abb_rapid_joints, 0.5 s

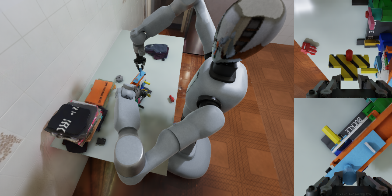R joints 67 70 -123 92 45 7 -56, 488 -193 256, -1 1 -100, 79 62 0, 22. L joints -42 -35 93 -113 114 -16 -38, 367 -4 263, -8 -70 -71, 99 -12 1, 29. Camera 134 540 1041, 21 -53 -82, -93 -38 0
T_ROB_R: MoveAbsJ [67.1,70.0,-122.9,91.8,44.8,6.5,-56.1], vmax, fine, tool0;
T_ROB_R: g_MoveTo 22.0;
T_ROB_L: MoveAbsJ [-41.7,-35.4,92.9,-113.4,114.2,-16.4,-38.0], vmax, fine, tool0;
T_ROB_L: g_MoveTo 29.5;

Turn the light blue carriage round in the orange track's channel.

T_ROB_R: MoveAbsJ [66.1,70.8,-121.1,91.3,44.9,5.0,-56.8], vmax, fine, tool0;
T_ROB_R: g_MoveTo 0.0;
T_ROB_L: g_MoveTo 0.0;
